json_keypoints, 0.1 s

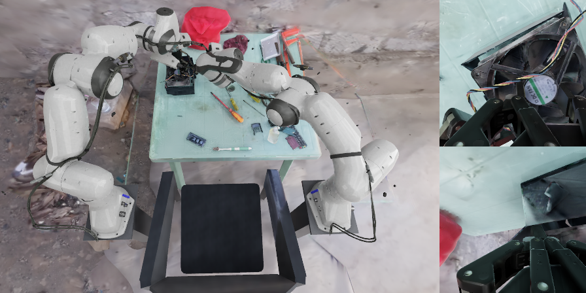R 697 126 85, 43 64 -63, -83 56 0, 0. L 643 203 114, 0 0 -100, 47 88 0, 44. Camera -287 9 1135, 44 -1 -90, -2 -100 0
{"right": {"points": [645.9, 48.6, 161.4, 705.8, 120.2, 85.3, 688.9, 131.5, 85.4]}, "left": {"points": [642.5, 202.7, 233.6, 657.9, 230.8, 113.6, 627.9, 174.3, 113.6]}}

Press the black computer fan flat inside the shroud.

{"right": {"points": [645.1, 46.6, 156.5, 704.1, 117.7, 79.4, 687.3, 128.9, 79.5]}, "left": {"points": [640.1, 203.4, 235.6, 645.8, 213.8, 115.6, 634.8, 193.1, 115.6]}}
